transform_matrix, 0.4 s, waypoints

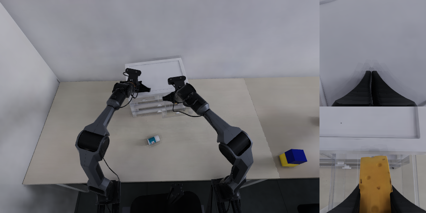R 397 -65 261, 50 6 -87, 13 -99 1, 24. L 498 132 244, 67 -23 -70, -32 -95 0, 0. Camera -113 30 1018, 52 -1 -85, -2 -100 -1
right matrix: 0.858 0.133 0.497 0.397 0.120 -0.991 0.058 -0.065 0.500 0.010 -0.866 0.261; gripper: 0.024
left matrix: 0.667 -0.318 0.673 0.498 -0.222 -0.948 -0.229 0.132 0.711 0.003 -0.703 0.244; gripper: 0.000

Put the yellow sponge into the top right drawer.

right matrix: 0.908 0.130 0.399 0.404 0.124 -0.991 0.042 -0.064 0.401 0.012 -0.916 0.213; gripper: 0.000
left matrix: 0.685 -0.318 0.655 0.497 -0.232 -0.948 -0.217 0.133 0.690 -0.003 -0.724 0.237
